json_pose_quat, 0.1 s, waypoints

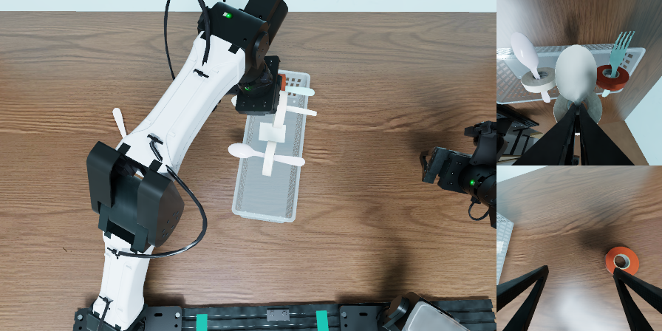R 304 -368 114, 63 3 -77, -15 -97 -17, 92. L 401 -19 171, 7 -31 -95, 98 -15 12, 6. Camera 54 25 792, 34 0 -94, 0 -100 0
{"right": {"position": [0.304, -0.368, 0.114], "rotation": [0.054, -0.936, 0.099, -0.333], "gripper": 0.092}, "left": {"position": [0.401, -0.019, 0.171], "rotation": [0.144, 0.755, 0.635, -0.076], "gripper": 0.006}}

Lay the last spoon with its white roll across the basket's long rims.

{"right": {"position": [0.305, -0.434, 0.096], "rotation": [-0.017, -0.941, 0.187, -0.281]}, "left": {"position": [0.407, -0.018, 0.160], "rotation": [0.135, 0.752, 0.641, -0.068], "gripper": 0.000}}
